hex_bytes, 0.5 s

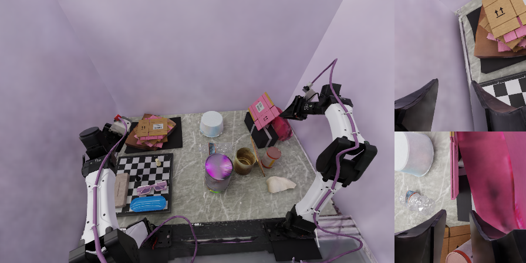R 431 601 581, -47 60 65, 83 55 9, 28. L -382 553 424, -15 37 92, 81 58 -10, 40. Camera 826, -2 78 63, 100 3 0

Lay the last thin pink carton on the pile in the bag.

80E7F77F97F6802805ADE8EE64A55692083F3D68C0
